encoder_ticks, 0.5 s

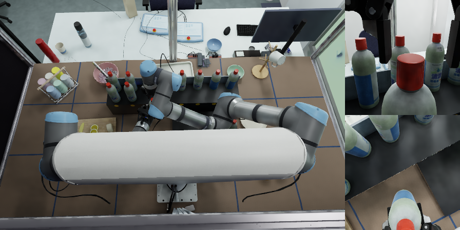R joints 33 -9 89 -130 111 95, 414 118 401, 0 0 -100, -49 -87 0, 57. L joints -9 -106 -120 -135 -36 -42, 420 123 311, 88 -33 -34, -35 -94 0, 58. Camera -149 16 1496, 39 0 -92, -3 -100 -1
2419,1944,3057,574,3308,3126,57,1944,846,683,516,1637,1574,58

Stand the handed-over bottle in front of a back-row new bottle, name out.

2490,1802,3284,467,3353,3065,58,1876,793,692,790,1677,1329,18
